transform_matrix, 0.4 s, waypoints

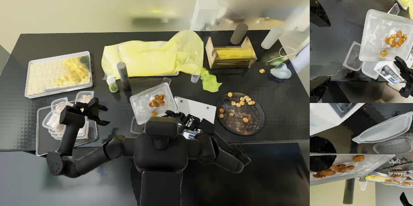R 346 -57 139, 52 74 -42, 23 35 91, 3. L 265 363 212, 10 -66 -74, -94 -32 16, 105. Camera -190 31 1327, 46 1 -89, 3 -100 1
right matrix: -0.824 0.228 0.518 0.346 0.566 0.354 0.745 -0.057 -0.014 0.907 -0.420 0.139; gripper: 0.003
left matrix: 0.338 -0.935 0.102 0.265 -0.677 -0.317 -0.664 0.363 0.654 0.156 -0.740 0.212; gripper: 0.105

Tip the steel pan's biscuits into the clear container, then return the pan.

right matrix: -0.824 0.211 0.526 0.344 0.565 0.382 0.731 -0.055 -0.046 0.900 -0.434 0.147; gripper: 0.000
left matrix: 0.338 -0.935 0.103 0.265 -0.677 -0.318 -0.664 0.363 0.654 0.155 -0.741 0.212
